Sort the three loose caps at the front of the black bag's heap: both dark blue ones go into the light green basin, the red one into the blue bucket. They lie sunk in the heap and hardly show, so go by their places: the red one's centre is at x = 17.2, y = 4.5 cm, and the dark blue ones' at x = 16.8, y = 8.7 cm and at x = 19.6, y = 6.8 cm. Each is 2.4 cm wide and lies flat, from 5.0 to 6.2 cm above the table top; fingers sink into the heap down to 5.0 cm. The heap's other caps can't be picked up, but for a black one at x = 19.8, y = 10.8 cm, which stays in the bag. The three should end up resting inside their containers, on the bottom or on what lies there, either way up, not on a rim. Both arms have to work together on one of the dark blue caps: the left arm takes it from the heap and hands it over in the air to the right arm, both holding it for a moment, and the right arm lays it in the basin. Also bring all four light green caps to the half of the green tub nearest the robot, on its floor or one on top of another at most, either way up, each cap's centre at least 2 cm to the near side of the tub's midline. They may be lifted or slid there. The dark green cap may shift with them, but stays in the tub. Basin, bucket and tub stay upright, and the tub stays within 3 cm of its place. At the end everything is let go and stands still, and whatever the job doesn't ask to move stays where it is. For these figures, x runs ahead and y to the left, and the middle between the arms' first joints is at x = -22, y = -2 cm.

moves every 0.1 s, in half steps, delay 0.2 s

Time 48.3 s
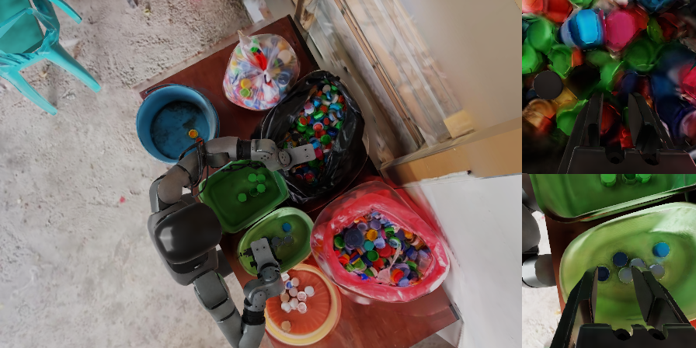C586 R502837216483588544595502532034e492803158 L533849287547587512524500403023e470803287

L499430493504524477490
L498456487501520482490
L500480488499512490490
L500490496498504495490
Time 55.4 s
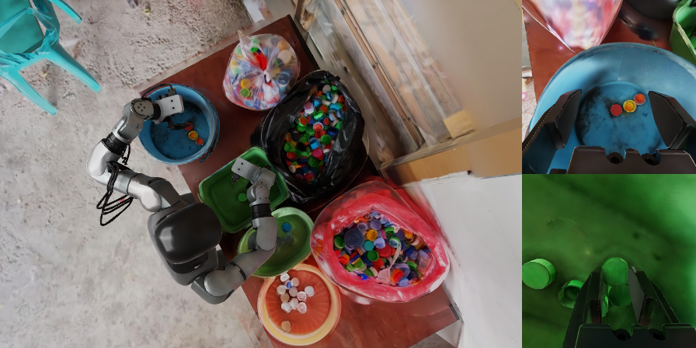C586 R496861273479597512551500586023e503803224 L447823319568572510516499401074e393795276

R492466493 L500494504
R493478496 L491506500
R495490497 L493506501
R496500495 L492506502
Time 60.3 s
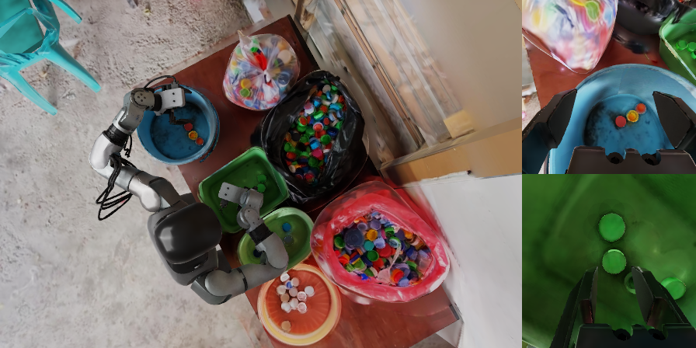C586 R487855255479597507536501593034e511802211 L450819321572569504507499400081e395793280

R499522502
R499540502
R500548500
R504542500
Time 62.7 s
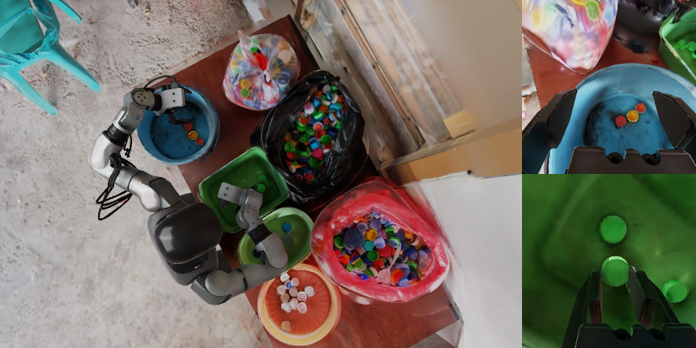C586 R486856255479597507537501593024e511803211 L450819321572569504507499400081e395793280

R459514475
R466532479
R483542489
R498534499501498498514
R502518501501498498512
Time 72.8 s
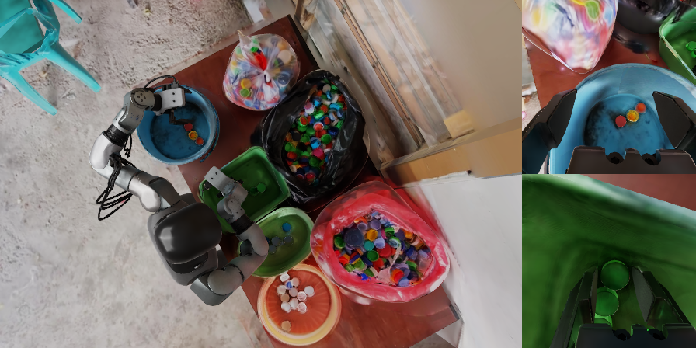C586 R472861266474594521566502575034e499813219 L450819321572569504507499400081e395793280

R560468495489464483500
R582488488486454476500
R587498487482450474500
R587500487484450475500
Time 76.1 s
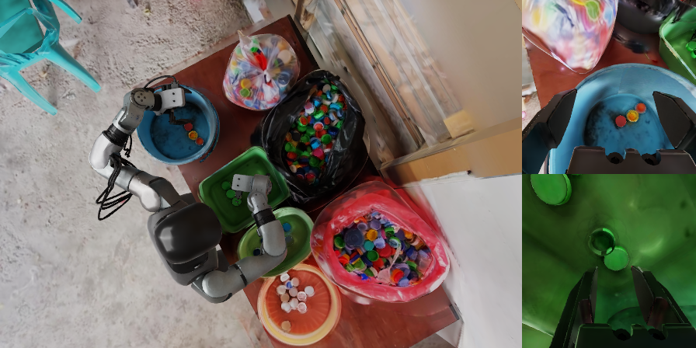C586 R502855262501600499520501598034e510795220 L450819321572569504507499400081e395793280

R507544499
R505526496500500500465
R502512497500500500465
R499508493497500501477
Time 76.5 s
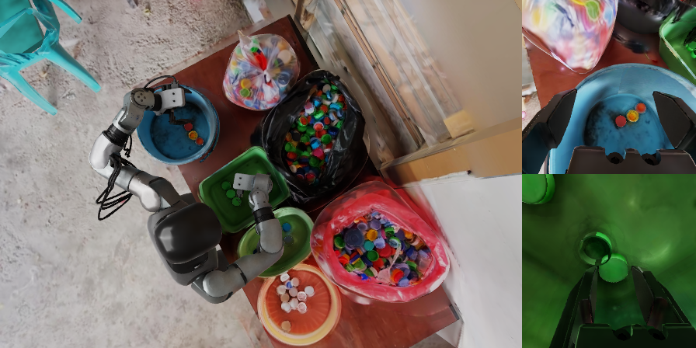C586 R503861264501600499520501598029e508798221 L450819321572569504507499400081e395793280

R499508493497500501477
R498508492497500501477
R499508493
R498492492
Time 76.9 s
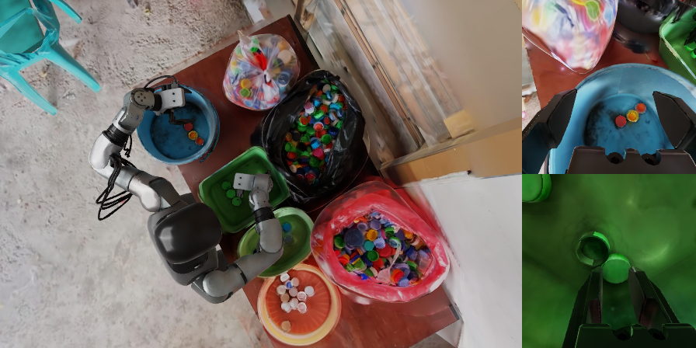C586 R503861264501600499519501598024e508798222 L450819321572569504507499400081e395793280

R497476489
R494468490
R490466494
R490480497
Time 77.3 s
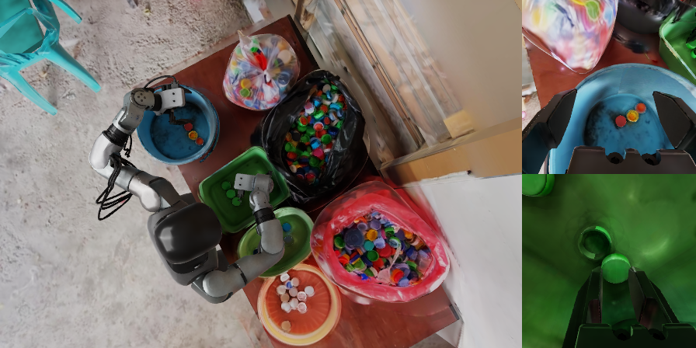C586 R504859263502600499519500598024e509797221 L450819321572569504507499400081e395793280

R493490496
R495498497
R497500498
hold
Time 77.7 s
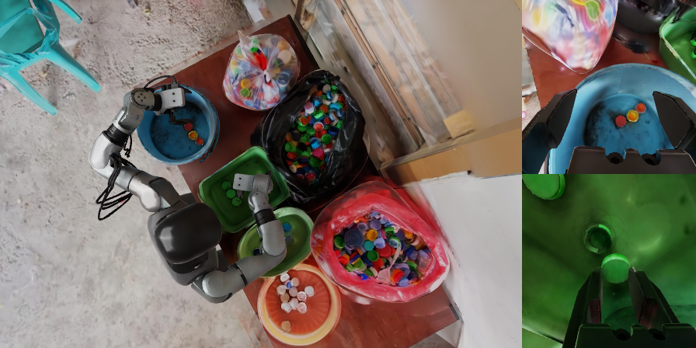C586 R504856263502600499519500598024e510795220 L450819321572569504507499400081e395793280

hold
hold
hold
hold
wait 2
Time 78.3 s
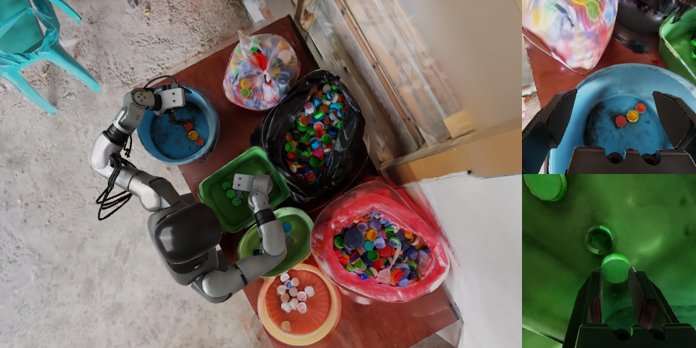C586 R503856263502600499519500598024e510795220 L450819321572569504507499400081e395793280

hold
R483500481500506500490
R468498464500510500490
R437498433500518500490
R418498413500522500490
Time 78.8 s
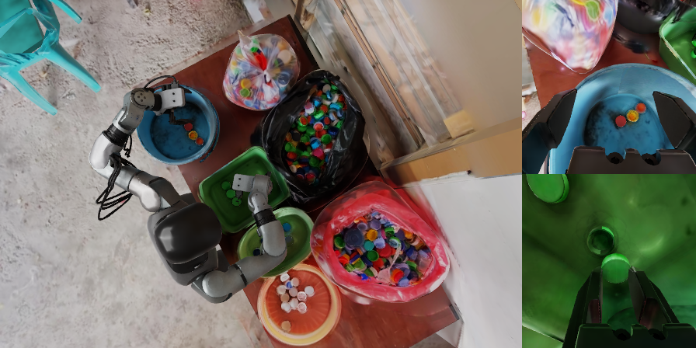C586 R502855261501600499522501598024e510795220 L450819321572569504507499400081e395793280

R425510417501520498490
R438524431501518498490
R467536461501510498490
R485538482
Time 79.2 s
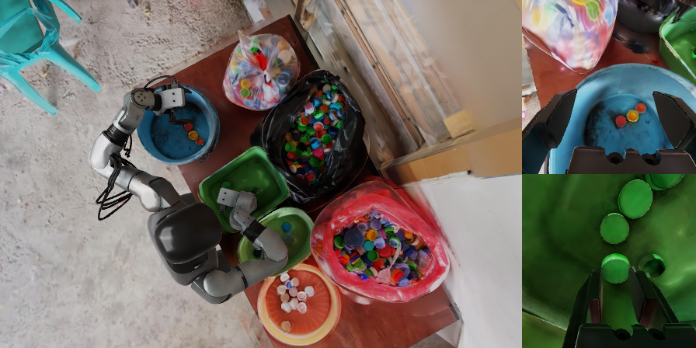C586 R490856248500600497534503594024e511799216 L450819321572569504507499400081e395793280

R497524496502500497514
R498512499501498498512
R497504501503498499510
R496504500
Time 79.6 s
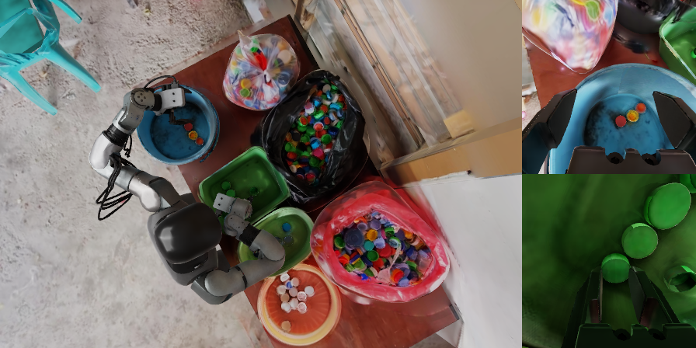C586 R487861244501600497538503593029e509803214 L450819321572569504507499400081e395793280

R496504500
R497502498
R497502498
R495502497
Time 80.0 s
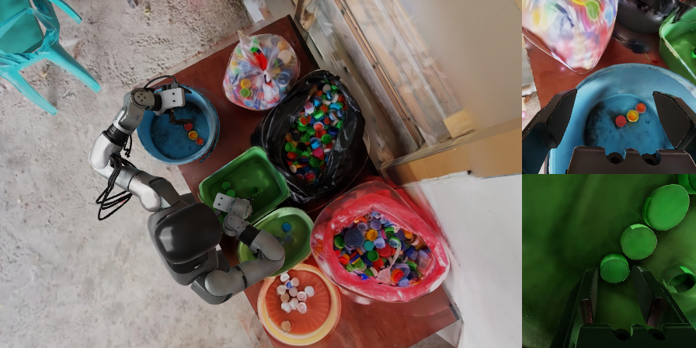C586 R487861245501600498538502593034e509804214 L450819321572569504507499400081e395793280

R494502499
R494502499
R494502499
R494502499
R494502499
R494502499
R496502500
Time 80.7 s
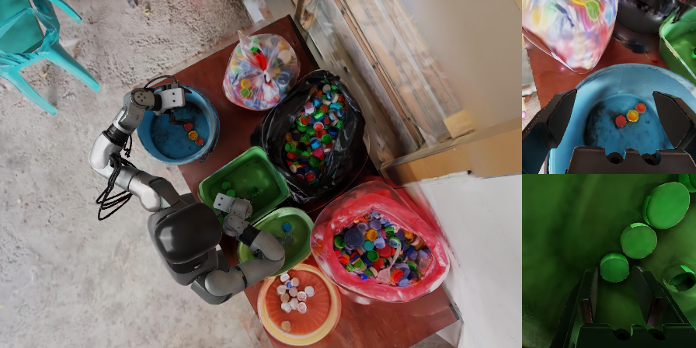C586 R488861244501600498538501593034e509804214 L450819321572569504507499400081e395793280

hold
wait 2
R497476501501498503500
R495450502502496505500
R483436514505490524509
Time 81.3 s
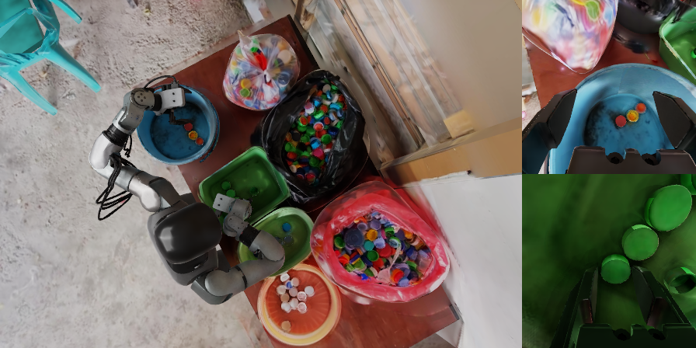C586 R487861244501600498537501593034e509803214 L450819321572569504507499400081e395793280

R471438518507484541509
R466448524512480552513
R463454525517478555509
R481448510520494555515
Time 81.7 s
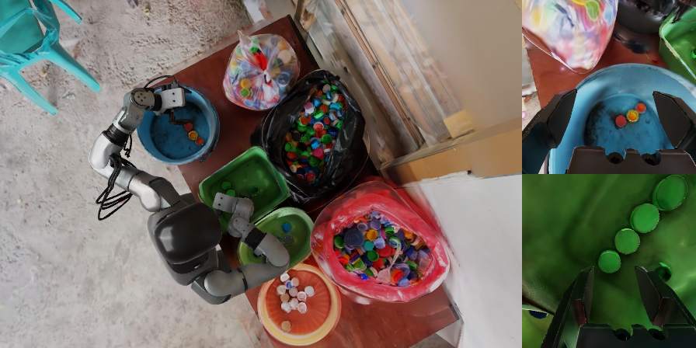C586 R486853246492600501533501594042e512800212 L450819321572569504507499400081e395793280

R498436495521506553511e516490417
R522424473520524546516e514478396
R527418460521532541510
R533418452519540536514
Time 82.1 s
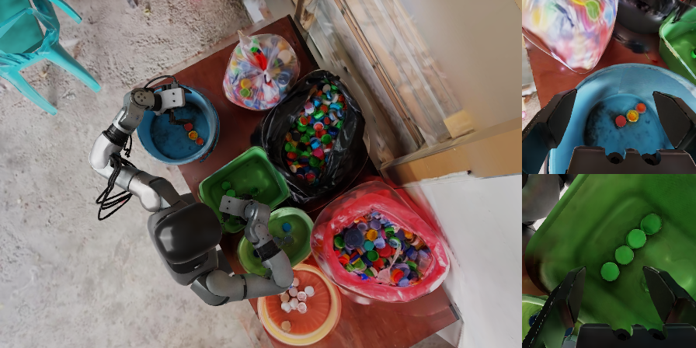C586 R484845246459590511531502595062e515800197 L450819321572569504507499400081e395793280

R537416454519542531509
R530430466517532523509
R523442479515524518500
R509464496510510510500
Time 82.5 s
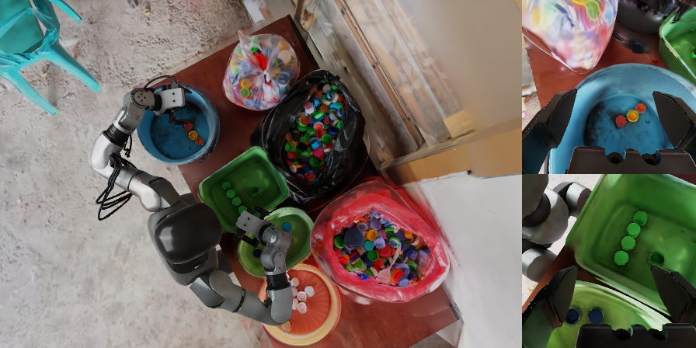C586 R491834236447579530553503585078e513796178 L450819321572569504507499400081e395793280

R504478500506506506500
R501488503
R502492501
R500494500
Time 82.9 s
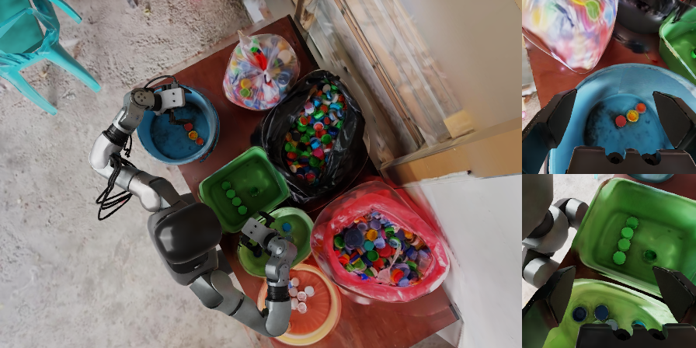C586 R493828235445575538559502581081e511793172 L450819321572569504507499400081e395793280

R500496500
R500496500
R500496500
R500496500
R500496500
R500496500
R500496500
R500496500
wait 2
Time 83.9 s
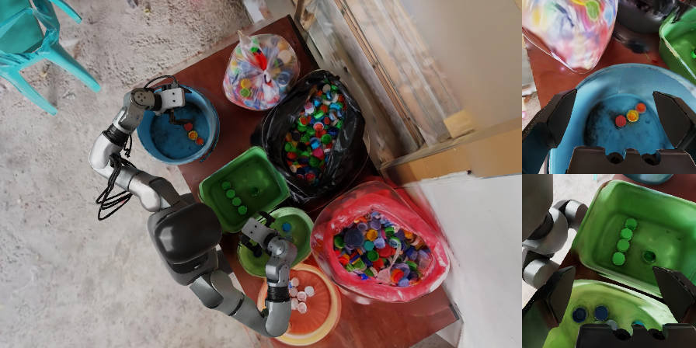C586 R493828235445574538559502581081e511793172 L450819321572569504507499400081e395793280

hold
hold
hold
hold
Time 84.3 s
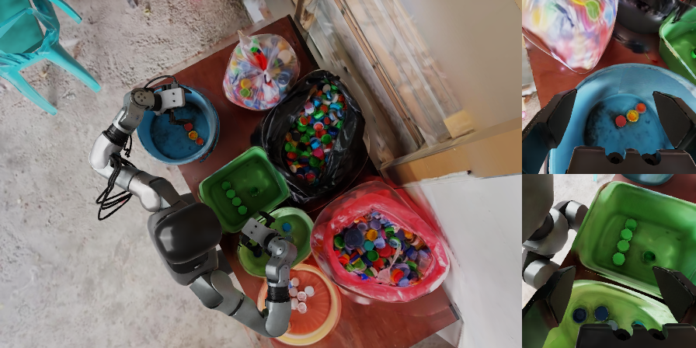C586 R493828235445574538559502581081e511793172 L450819321572569504507499400081e395793280

hold
hold
hold
hold
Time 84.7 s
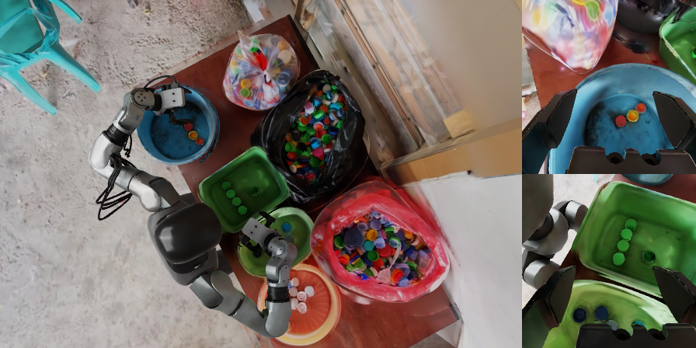C586 R493828235445574538559502581081e511793172 L450819321572569504507499400081e395793280

hold
hold
hold
hold
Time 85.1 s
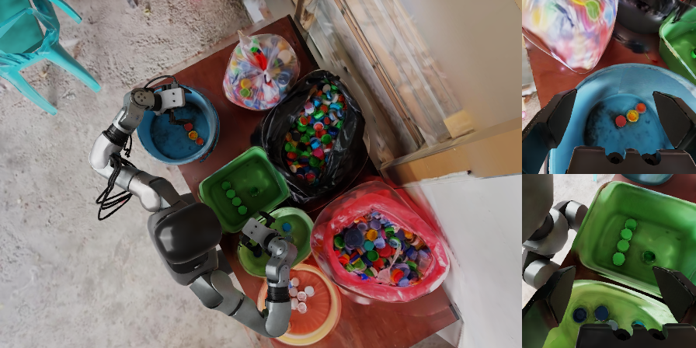C586 R493828235445574538559502581081e511793172 L450819321572569504507499400081e395793280

done
